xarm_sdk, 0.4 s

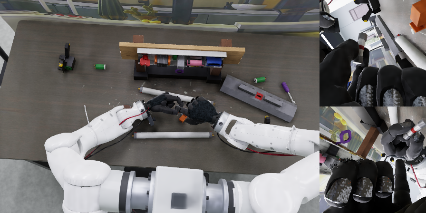R 347 -39 147, 6 53 -85, -58 -67 -46, 49, tips -13 -125 207, -6 -183 200, 2 -128 109, 15 -127 98, 24 -125 89. L 364 -23 113, -46 -85 25, 81 -52 -27, 5, tips -4 153 183, -1 158 179, -18 123 105, -6 123 92, 0 126 80. Camera -41 48 1253, 34 1 -94, 7 -100 1
right.set_servo_cartesian([347.0, -38.9, 147.2, -151.4, 15.5, -32.3])
right.set_gripper_position(458)
right.move_thumb(-12.7, -125.0, 206.9)
right.move_index(-5.6, -183.0, 200.3)
right.move_middle(2.3, -128.3, 109.4)
right.move_ring(15.1, -127.2, 97.9)
right.move_little(24.3, -125.1, 89.4)
left.set_servo_cartesian([364.1, -22.7, 112.7, -47.1, 68.7, -167.5])
left.set_gripper_position(51)
left.move_thumb(-3.5, 153.0, 183.4)
left.move_index(-0.6, 158.2, 178.8)
left.move_middle(-18.2, 122.7, 104.9)
left.move_ring(-6.1, 123.0, 92.4)
left.move_little(-0.3, 126.0, 80.1)

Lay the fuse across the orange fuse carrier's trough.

right.set_servo_cartesian([353.4, -33.7, 131.6, -151.5, 15.5, -32.3])
right.set_gripper_position(472)
right.move_thumb(-12.4, -125.3, 206.9)
right.move_index(-5.3, -182.7, 200.2)
left.set_servo_cartesian([364.1, -22.7, 112.7, -47.2, 68.5, -167.6])
left.set_gripper_position(0)
left.move_thumb(-3.6, 152.9, 183.5)
left.move_index(-0.7, 158.4, 178.9)
left.move_ring(-6.0, 123.0, 92.6)
